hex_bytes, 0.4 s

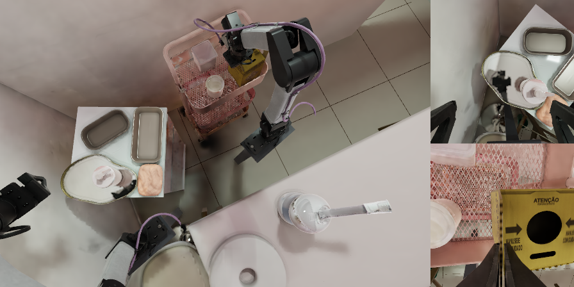R 119 828 518, 7 95 30, 81 -23 54, 4. L -442 547 -22, -27 89 36, 78 -1 62, 90. Camera 969, 3 98 18, 100 -3 0

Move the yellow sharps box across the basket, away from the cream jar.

7FC7FC80780A801801FFF800800800800800800000
